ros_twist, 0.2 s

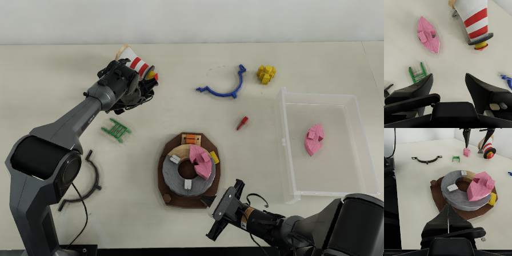R 156 -49 51, 43 69 -57, 85 -53 1, 0. L 444 160 84, 26 7 -96, 51 -86 8, 70. Camera 9 -10 834, 42 -1 -91, -1 -100 0

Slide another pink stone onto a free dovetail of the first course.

right_twist: {linear: {x: -0.003, y: 0.006, z: 0.006}, angular: {x: 0.03, y: -0.03, z: 0.03}}
right_gripper: {position: 0.000}
left_twist: {linear: {x: 0.055, y: 0.108, z: -0.025}, angular: {x: 0.07, y: 0.15, z: 0.59}}
left_gripper: {position: 0.071}
